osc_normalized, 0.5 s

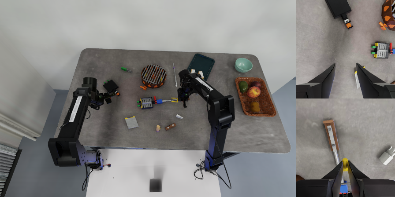R 388 -167 58, 6 9 -99, -100 0 -6, 9. L 312 270 156, 36 -21 -91, 21 -93 30, 37. Camera -126 47 979, 49 -1 -87, 1 -100 2

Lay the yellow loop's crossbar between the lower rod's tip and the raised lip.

[0.120, -0.351, -0.037, 0.017, -0.106, 0.089, 1.00, 0.000, 0.000, 0.000, 0.000, 0.000, 0.000, 0.13]
